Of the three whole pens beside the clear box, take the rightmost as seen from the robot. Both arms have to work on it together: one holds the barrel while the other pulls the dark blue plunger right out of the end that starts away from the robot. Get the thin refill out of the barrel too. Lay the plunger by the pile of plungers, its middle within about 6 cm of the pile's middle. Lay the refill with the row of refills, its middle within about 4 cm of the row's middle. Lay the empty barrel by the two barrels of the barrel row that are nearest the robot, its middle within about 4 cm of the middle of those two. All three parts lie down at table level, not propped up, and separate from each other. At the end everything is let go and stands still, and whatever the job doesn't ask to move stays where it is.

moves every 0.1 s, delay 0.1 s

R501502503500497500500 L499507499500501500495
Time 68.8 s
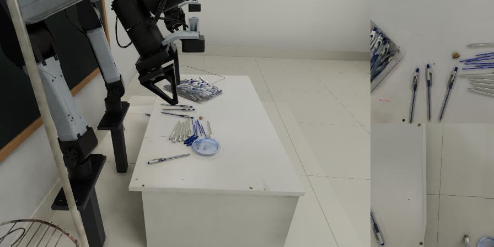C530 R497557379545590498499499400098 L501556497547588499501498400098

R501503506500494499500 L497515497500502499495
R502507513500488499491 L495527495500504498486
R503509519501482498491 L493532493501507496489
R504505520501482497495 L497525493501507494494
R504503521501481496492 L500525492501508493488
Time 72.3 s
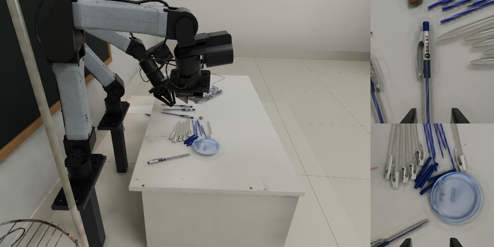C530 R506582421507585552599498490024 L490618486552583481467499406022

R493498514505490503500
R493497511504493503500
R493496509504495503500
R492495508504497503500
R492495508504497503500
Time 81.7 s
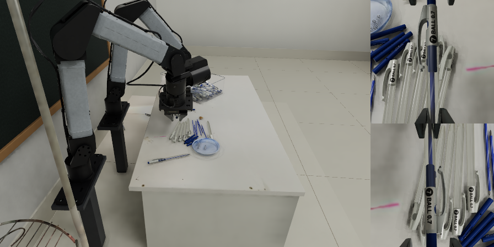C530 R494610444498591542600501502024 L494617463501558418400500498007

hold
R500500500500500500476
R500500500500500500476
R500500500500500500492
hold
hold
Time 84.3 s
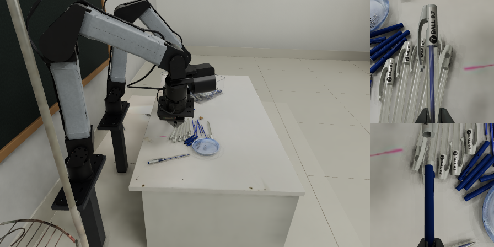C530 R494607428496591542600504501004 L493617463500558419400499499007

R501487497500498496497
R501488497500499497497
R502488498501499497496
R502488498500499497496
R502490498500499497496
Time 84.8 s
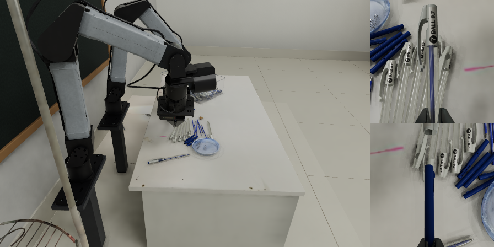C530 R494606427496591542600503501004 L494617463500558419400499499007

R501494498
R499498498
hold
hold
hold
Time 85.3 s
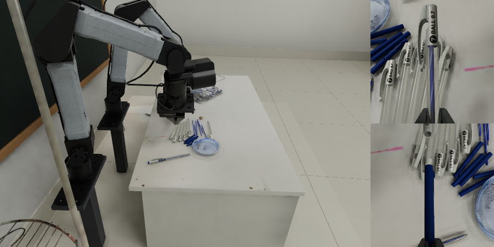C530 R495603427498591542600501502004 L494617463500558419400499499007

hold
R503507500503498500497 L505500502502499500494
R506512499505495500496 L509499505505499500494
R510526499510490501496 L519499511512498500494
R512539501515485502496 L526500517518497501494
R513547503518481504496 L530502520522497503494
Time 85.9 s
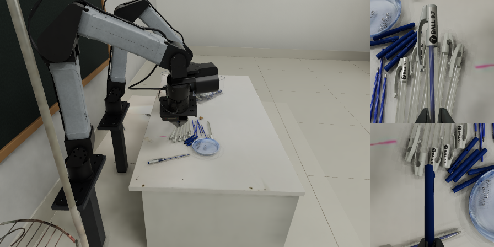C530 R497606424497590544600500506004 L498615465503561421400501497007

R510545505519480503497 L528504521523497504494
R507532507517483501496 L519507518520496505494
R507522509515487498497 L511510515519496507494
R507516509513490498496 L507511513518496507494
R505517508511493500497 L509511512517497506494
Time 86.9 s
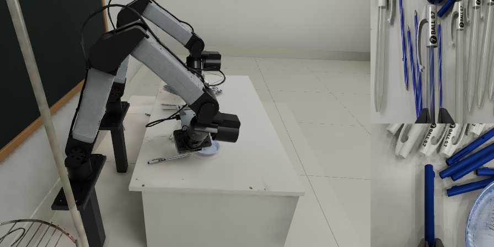C530 R503626424482579558595499531004 L511617472502585448400499494007

R495510505504500504497 L506510508512498500494
R494509505504500505496 L507510509512498500494
R493507505504500504496 L507510508512498499494
R493506505504501504497 L506509507510498500494
R494506505504501504497 L506506506508498499494
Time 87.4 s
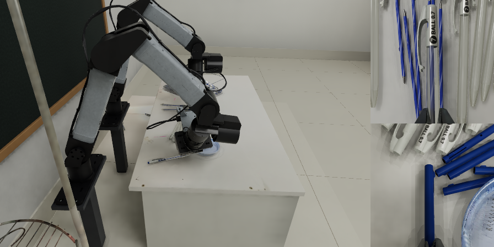C530 R504627424483579558595498531004 L511620473500590456400498494007

R493506505503501505496 L505504507506498499494
R492506504503501505497 L505503506505498499494
R493505503502501504497 L504502505504499499494
R495503502 L504502505504499499494
L504502504504499499494
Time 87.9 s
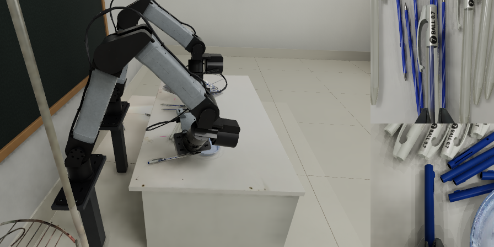C530 R502628425480577561595500531004 L511621473501592460400498494007

L503501502
L502501501
hold
hold
hold
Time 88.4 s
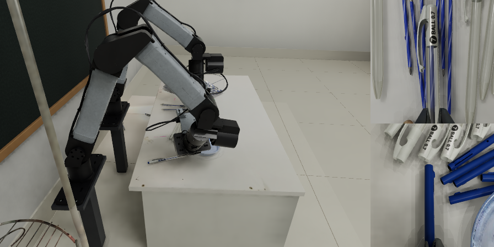C530 R502628425481576562595499531004 L512622474502593463400499493007

hold
R500500499499500501514 L500499498501500500494
R500500499499500500507 L500498497503500500494
R500500499499500500509 L501495495507500500494
L501493494511500501494
R500494499 L501491495513499501494
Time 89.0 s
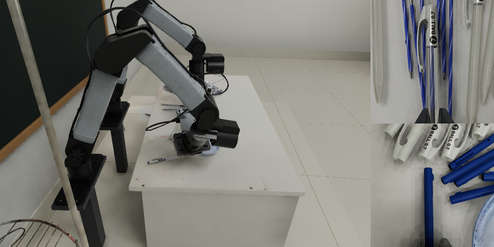C530 R502628425480576562595500530014 L513622473501594467400499494007

R500489499 L499491496514499502494
R501474498500502500507 L496493500512498502494
R503460498501505500507 L495495503509498502494
R505461499501504498500 L495497505506497502494
R507454498503508498517 L495496505503498501494
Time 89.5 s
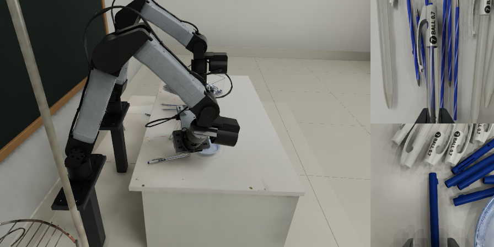C530 R501626425479576561596503529021 L514620470501598479400500495007

R506451498504511499517 L496496503
R505451497505513500509 L496496502
R506445498506515499517 L495494504
R507443499507515499517 L494492506499500500494
R506447499506514500509 L494492507
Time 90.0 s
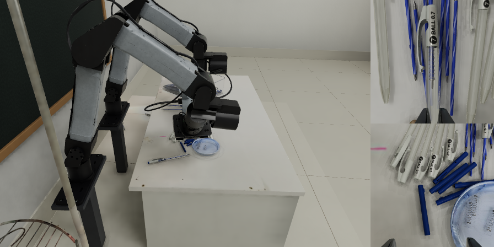C530 R504610423489574566599501515049 L513619471500598481400499493007

R506453500506512500507 L494492510497500499494
R504459500505511500507 L494492514496501499494
R502470501504508499500 L494495518495501499494
R501478501503505498500 L493497516494502499494
R502483502503502497500 L493499511494503500494
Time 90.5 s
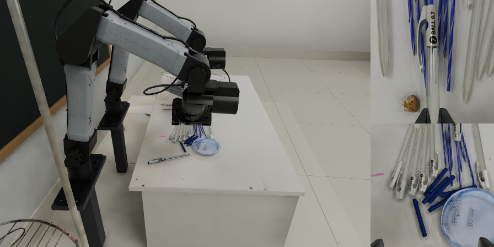C530 R505599422497572570600503502060 L512617476501598481400499491007

R502486502502501497500 L494501507494503500494
R502486501502501496500 L495501504494503500494
R503487501502501496500 L496502504493503500494
R503487501502500496500 L497503505493503500494
R502490501501500497500 L496504502494503500494
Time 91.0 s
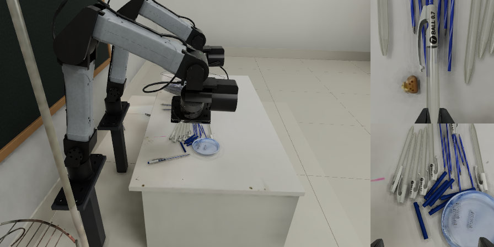C530 R505597422498571571600503500060 L512617481501598478400499491007

R501495501 L497505502494502500494
L497506501494502501494
L497506501494502501494
L497507499495502501494
L497507497495502501494
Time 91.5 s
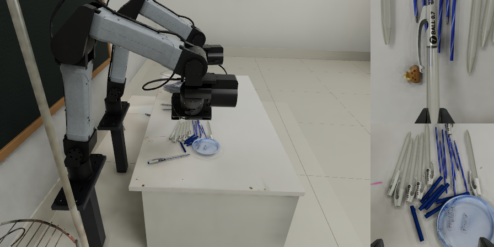C530 R506594422500570572600500500060 L512617484503597475400501492007

L497507496496502502494
L496507496496501502494
L497507496496501502494
L497506497497501501494
L497504498
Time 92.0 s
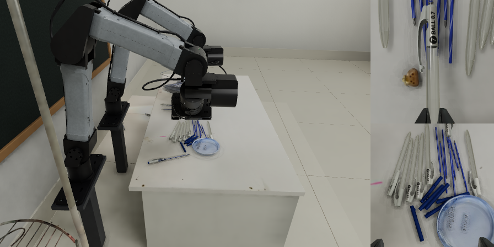C530 R506594422500570572600500500060 L512618483502596473400500493007

L498503499
hold
L502500500
hold
hold
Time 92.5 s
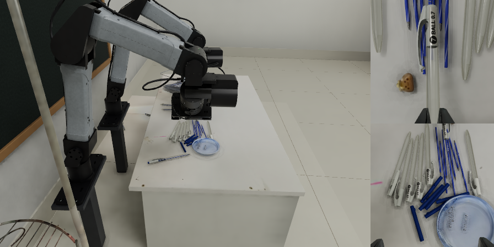C530 R506594422500570572600500500060 L511619483501596472400499493007

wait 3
L499499503
L499499506
L498499513
L497500518
L497500521
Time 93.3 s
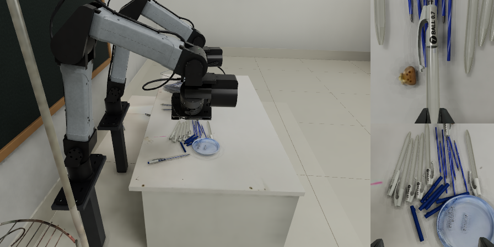C530 R506594422500570572600500500060 L512619485502596472400500492007

L496499521
L492498519499503502494
L488495517498504501494
L480493503494507501494
L473492489491509500494
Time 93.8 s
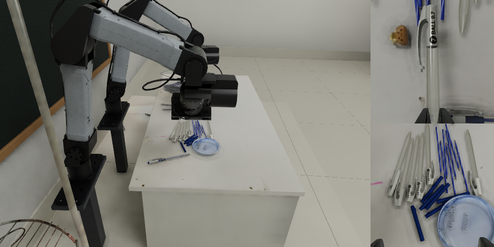C530 R506594422500570572600500500060 L509619494502596471400499492007

L469494471489512500494
L471493461489512499494
L477493456489512498494
L486493466492509498494
L487495467492508498494
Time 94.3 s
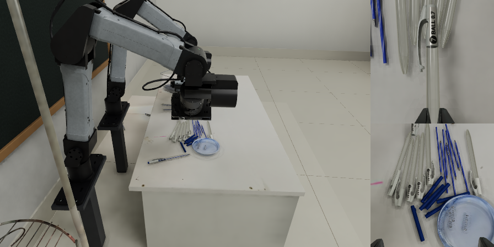C530 R506594422500570572600500500060 L498620484495591460400496505007

L487496466492508498494
L482497458491510498494
L488495467492507498494
L490496469492506498494
L491498470492506498494
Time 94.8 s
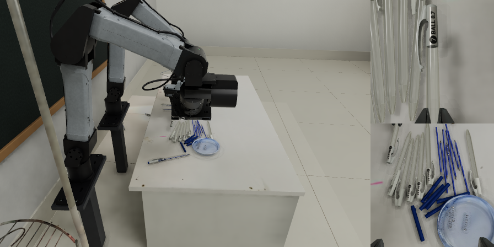C530 R506594422500570572600500500060 L492621471489587452401496516007

L488499469493506498494
L489498471493505498494
L495500479495503498494
L499503486496501498494
L500506489497500498494
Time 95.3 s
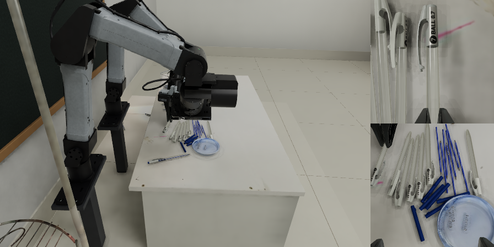C530 R506594422500570572600500500060 L487623462485584448403497524007

L499507491497500499494
L499507491
L500504493
L500505495
L499506496
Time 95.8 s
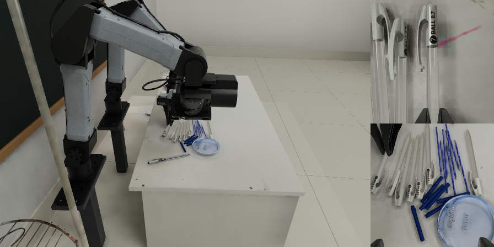C530 R506594422500570572600500500060 L487626460486583446403500525007

L499508496
L498506496
L499503496
L499500496
L499500496
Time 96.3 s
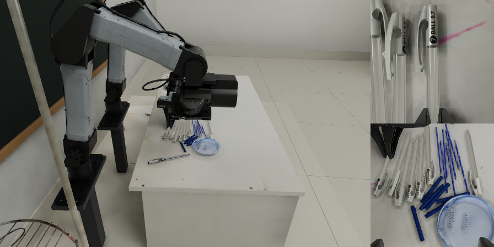C530 R506594422500570572600500500060 L487629460487583446403501525007

L498499496
L498499496
L498499497
L498500498
hold
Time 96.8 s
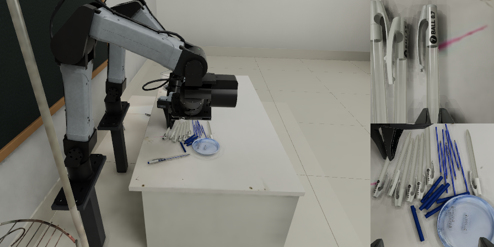C530 R506594422500570572600500500060 L487629459486583445403500524007

L499500500500500501514
L499500500500501501505
hold
hold
hold
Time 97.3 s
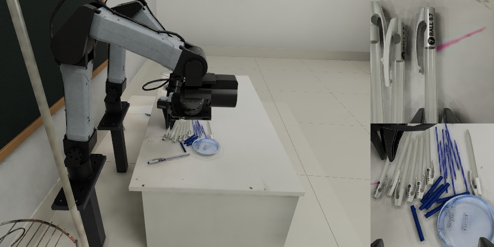C530 R506594422500570572600500500060 L487629459485582445403499524012

L501498500
L502498500
L502498500500500499504
L503499500
L502499500
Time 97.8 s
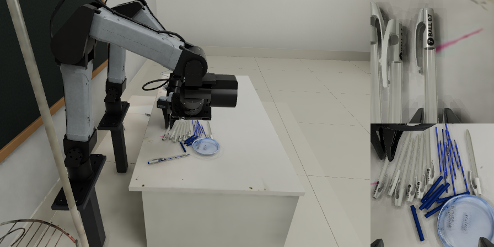C530 R506594422500570572600500500060 L486629459485582445403498524014

L502499500
L502499500
hold
L501494501
L501489501
L503474503500498499508
L505461506501496499508
L509448512501491499520
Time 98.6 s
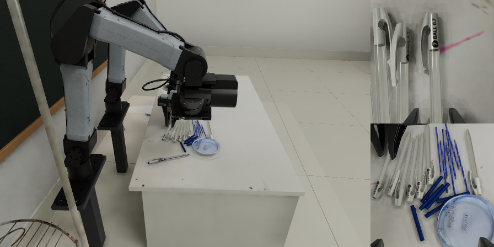C530 R506594422500570572600500500060 L488625459486582445403499524021

L510443517502487501516
L508443521502484504524
L506444521502483506516
L501455517502486507514
L498466514502488506507
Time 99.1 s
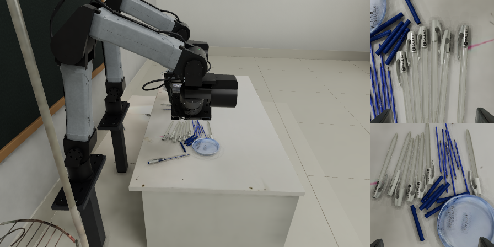C530 R506594422500570572600500500060 L496603464498583444401505511055

L493483509502492506500
L492492506502494505500
L494497505502496503500
L497498505502497502500
L499498505502497501500
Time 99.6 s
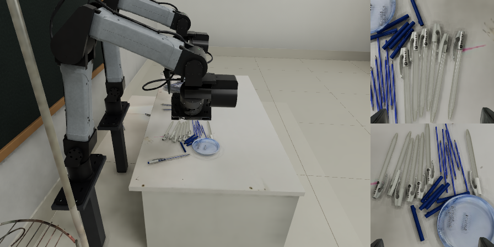C530 R506594422500570572600500500060 L495597466497583444400499504060

L499498505502497500500
L500498505502498499500
L500498504
L500500502
hold
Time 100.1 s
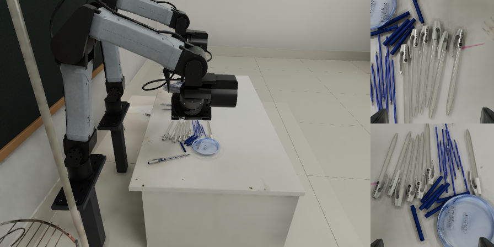C530 R506594422500570572600500500060 L495596467498584445400499502060

hold
hold
hold
hold
hold
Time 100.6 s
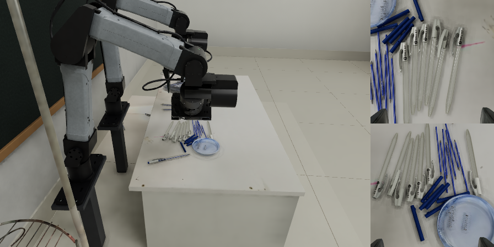C530 R506594422500570572600500500060 L495596467498584446400499502060

hold
hold
hold
hold
hold
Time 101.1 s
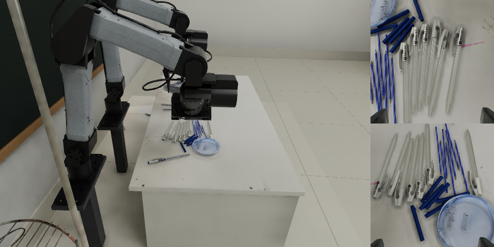C530 R506594422500570572600500500060 L495596467498584446400499502060

hold
hold
hold
hold
hold
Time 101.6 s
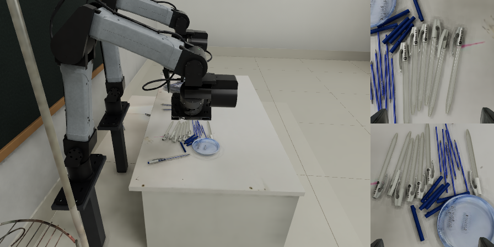C530 R506594422500570572600500500060 L495596467498584446400499502060

done
